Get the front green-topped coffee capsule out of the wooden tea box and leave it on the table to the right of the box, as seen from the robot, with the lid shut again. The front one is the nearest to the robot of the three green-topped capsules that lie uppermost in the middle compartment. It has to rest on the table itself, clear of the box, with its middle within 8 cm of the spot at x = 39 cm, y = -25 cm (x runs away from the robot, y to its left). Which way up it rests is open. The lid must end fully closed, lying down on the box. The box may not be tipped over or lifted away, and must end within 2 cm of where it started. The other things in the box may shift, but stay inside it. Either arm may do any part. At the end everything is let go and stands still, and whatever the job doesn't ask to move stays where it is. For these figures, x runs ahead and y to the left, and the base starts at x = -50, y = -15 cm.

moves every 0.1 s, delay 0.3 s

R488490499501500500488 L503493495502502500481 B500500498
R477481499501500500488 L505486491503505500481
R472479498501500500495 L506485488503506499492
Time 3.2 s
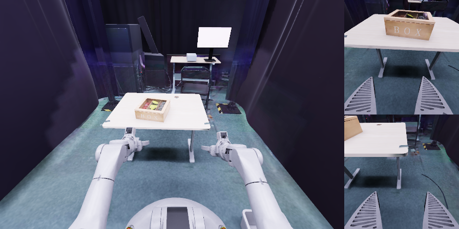C533 R564666406500567574600502498119e552604262 L448659411500563578600499501119e438604263 E500533

R473479498501500500489 L505486487503506499481
R472478497501500500489 L506486486504506500481
R473479497500500500495 L505487487504505500492
R473479498500500500489 L506486487504506499482
R472476499501500500488 L506485487504506499481
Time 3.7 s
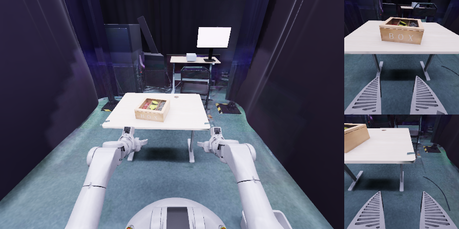C533 R553657406500565576600501498097e546603261 L450652407507558581600498492083e434604257 E500533

R473476500502500500495 L505486488503505500492
R473476500501500500489e491496501 L506485488503506500482
R472476499501500500488e492496503 L506484488504506499481
R474476500502499500494 L505485488504506499492
R473476500501499500489 L506486487504506500482
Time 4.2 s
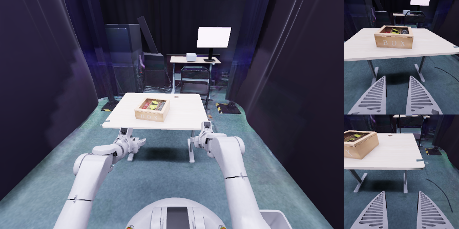C533 R539646405501564576600501498079e538600261 L453644401516552584598498482053e429604249 E500533

R473476499501500500489 L506485487504506500481
R475477500502500500495 L506486488503505499492
R484486500 L504492493502503500500
R488488500500500500488 L504493494502503500481
R487487500500500500488e500499506 L504492494502503499481
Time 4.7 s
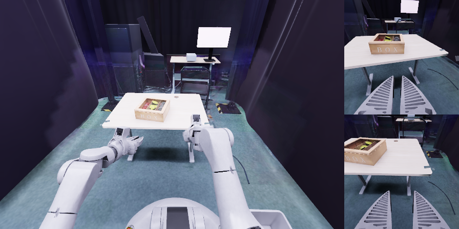C533 R526635404501563578600500499058e532598262 L456636396525546585596499472018e424602242 E500533

R486487500501500500495e503500505 L503492494502503499500
R493490501 L503494495
R493492501 L503495496501502500500
R492493500 L503496496
R493495500 L502497497
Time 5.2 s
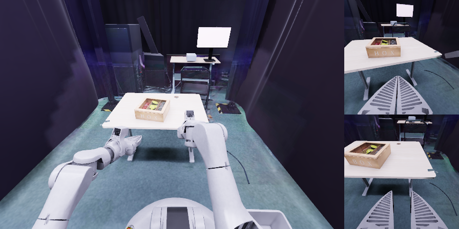C533 R519629404501562578600500499045e530596263 L457633393529543585595500468000e422601238 E500533

R494496500e506502504 L502497497501501500500
R495496500e509503505 L502497497
R499496501 L501497497501502499500
R497496501 L502497498
R496497500 L501499498
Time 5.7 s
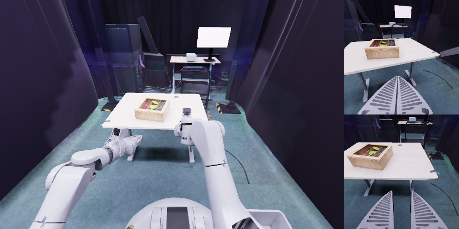C533 R516627404500562578600501499045e530596264 L458631392531542585594500466000e421601237 E500533

R497499499e506502502 L501500498
R498500499e506503501 L501500499
R502499501
hold
hold
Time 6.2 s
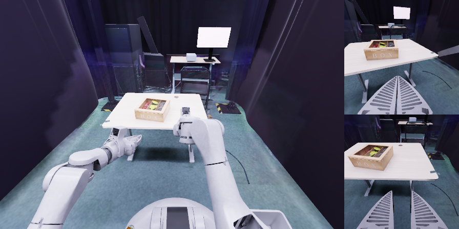C533 R515626403500562578600501499045e531596265 L458630391532541585594500465000e420600236 E500533

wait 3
B504504498
B507507497
B510511495
B513514494
B515516494
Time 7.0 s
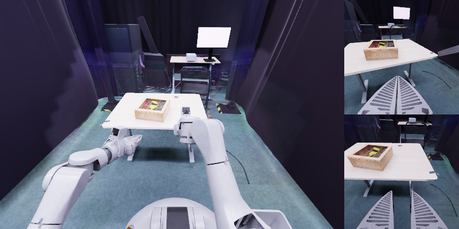C533 R515625404501562579600500499045e531596266 L459630391532541585593500464000e420600236 E500533

B516516494
B516516494
B516516494
B516517494
B516517494
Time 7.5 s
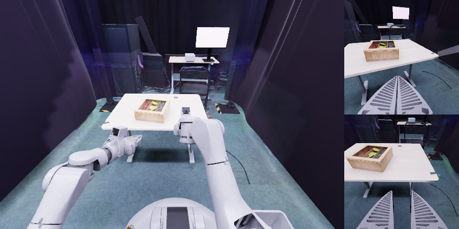C533 R513625403500562579600500499045e531595264 L457629389532541585594500465000e419600234 E500533

B516517494
B516517494
B516517495
B516516494
B516516494
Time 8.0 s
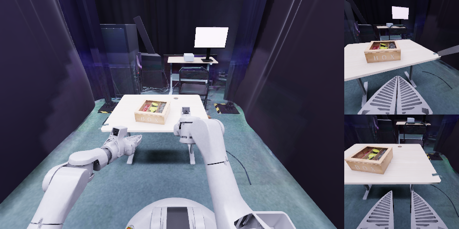C533 R514625405500562579600500499045e531596266 L458630392532541585594500465000e420601236 E500533

B515516494
B515517494
B515517494
B516517494
B516517494
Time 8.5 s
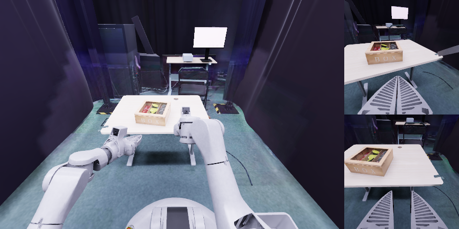C533 R515625405502562579600500498045e530595267 L458629393533541585593500464000e418600239 E500533

B516517494
B516516495
B516516494
B516516494
B516517494
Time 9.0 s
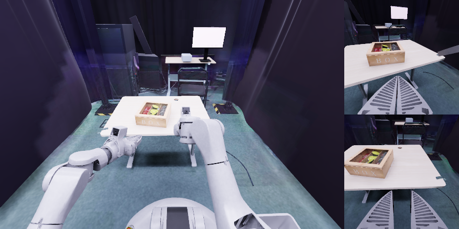C533 R515623405500562579600500499045e532594267 L459628392532541585594500465000e420598237 E500533

B516517494
B515517494
B515517494
B515517494
B516517494
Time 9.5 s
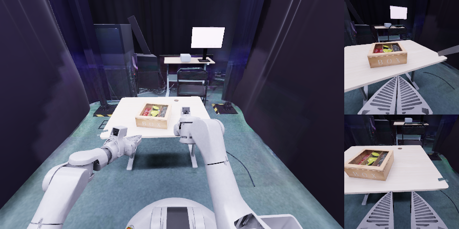C533 R515624405501562579600500498045e531595266 L458629393533541585593500464000e419599238 E500533

B516516495
B516516495
B516516494
B516517494
B515517494
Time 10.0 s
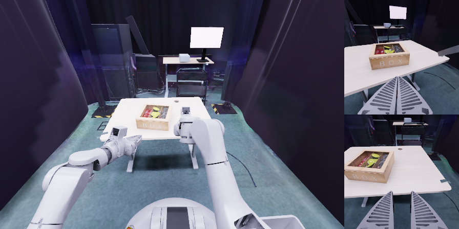C534 R514626404501562579600500499045e531596265 L458630391532541585594500465000e419601236 E500533

B515517494
B515517494
B516517494
B516517494
B516517494
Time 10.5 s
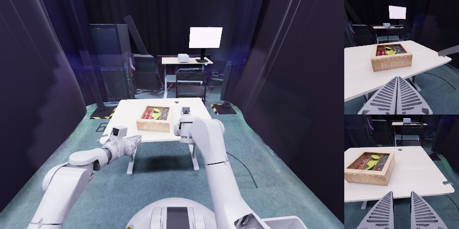C533 R515623404501562579600500499045e531594266 L458628391532541585593500465000e419598236 E500533

B516517494
B516516494
B515516494
B515516494
B515517494
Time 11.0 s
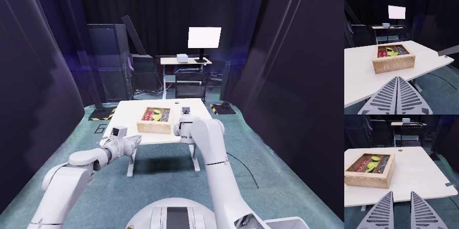C533 R514624405501562579600500498045e530595267 L458628393533541585593500464000e418599238 E500533

B515517495
B516517494
B516517494
B516517494
B516517494
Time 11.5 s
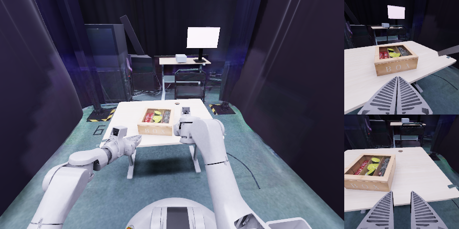C533 R513623404500562579600500500045e531594266 L457628390532541585594500465000e420598235 E500533

B516517494
B515517494
B515517494
B515517495
B515517495
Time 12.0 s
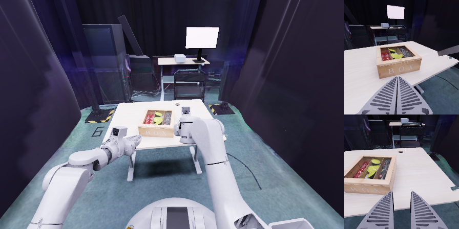C533 R513624405501562579600500499045e529595267 L456628392533541585593500464000e418599237 E500533

B516516494
B516516494
B516516494
B516517494
B515517494
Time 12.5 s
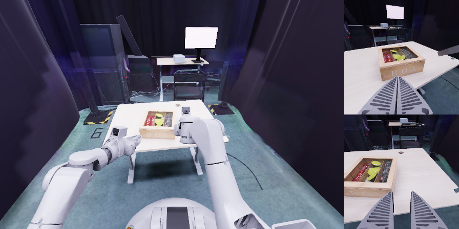C533 R517624403501562579600500499045e533594264 L460628390533541585593500464000e421599235 E500533

B515517494
B515517494
B515517494
B516517494
B516517494
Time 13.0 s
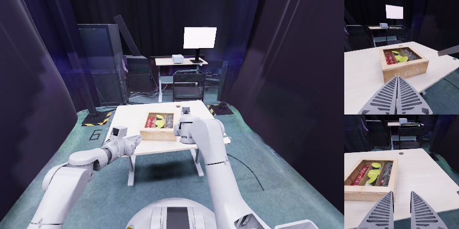C533 R514622404500562579600500500045e532593266 L457627390531541585594500466000e421597235 E500533

B516517494
B515517494
B515517494
B515517494
B515517495
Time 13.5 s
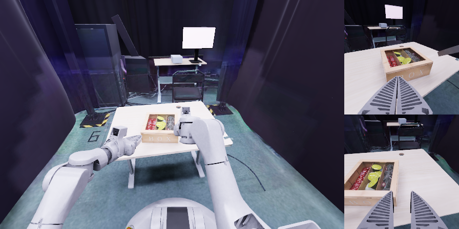C533 R516624402502562579600500498045e531595263 L459629390533541585593500463000e419599235 E500533

B516517495
B516517494
B516517494
B512513496
B508510498
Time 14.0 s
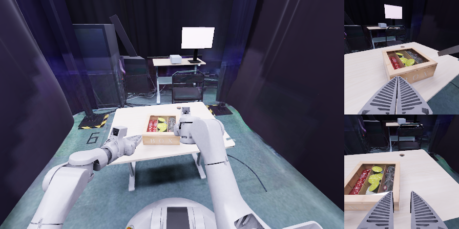C533 R515624405500562579600500500045e533595266 L459629391532541585594500465000e421600236 E500533

B505506499
B503504499
hold
hold
hold
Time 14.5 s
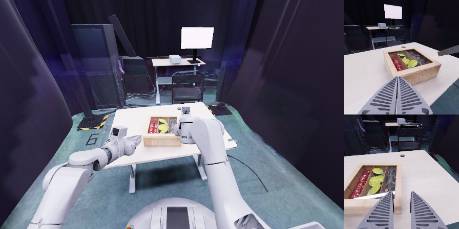C533 R517622404501562579600500499045e533593266 L460627391533541585593500464000e421597236 E500533

R496508511 L500503502500500500505
R494515519501499500500 L500506504
R494514520e513502512 L500506505
R497509514 L500503505
R500508511 L499503506
R498509509 L499504506
R498509507501500500500e511503505 L499504506
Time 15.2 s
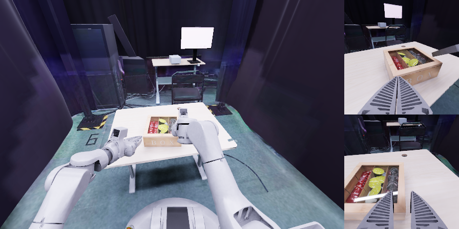C533 R514627409500562579600501500045e535593269 L460629392533542585593499464000e421597237 E500533

R499506506e512504504 L499503505
R504504505 L500501504
R501503503 L500502504
R499504501 L499503505
R499504500 L499503505
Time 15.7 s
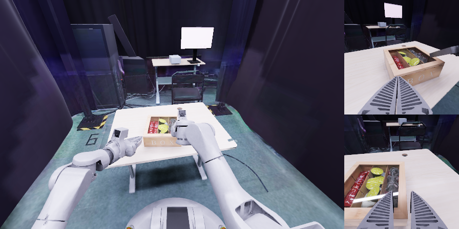C533 R513631413500561579600501499045e539594272 L460631394533542585593499464000e421597238 E500533

R499504500 L499502505
R500505500e507503499 L499503505
R500504499e507503500 L499502504500500500500
R502501500501500499495 L500500502
R501500500500500500495 L500499502
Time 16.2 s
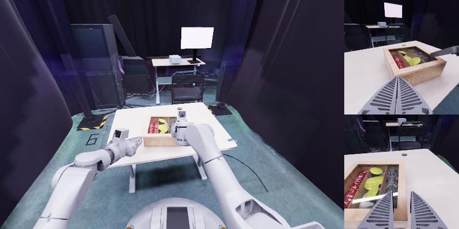C533 R513633414500561580600501499045e540594272 L460633395533542585593499464000e421597240 E500533

R501501500500500500490
R501501500500500500490
R501501500500500500490
R500500500500500500490
R500500500500500500490
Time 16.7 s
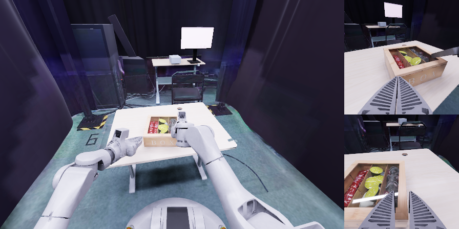C533 R513633414500560580600500500034e542594272 L460633396533542585593499464000e421598240 E500533

R500500500500500500490
R500500500500500500495
R500500500500500500495
R500500500500500500495
R500500500500500500505
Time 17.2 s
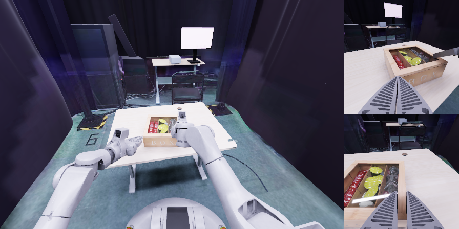C533 R513633414500560580600500499022e542594272 L460633396533541585593499464000e421598240 E500533

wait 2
R500492500 L500500501
R500484500 L501500502501500499500
R499477502 L502499504
R499474504 L502499506
R499481504 L501498505
R499490502 L502498509
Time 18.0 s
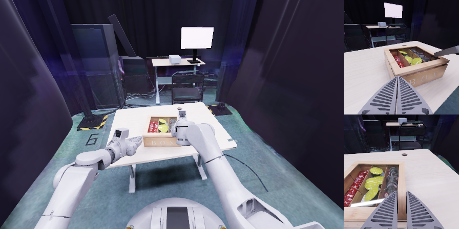C533 R514631414500561579600500500022e541594273 L460634397533541585593499464000e422598241 E500533

R499495501 L504498513
R499496501 L504498513
R499496501 L502498511
R499496501 L501498509
R499497500 L500499508
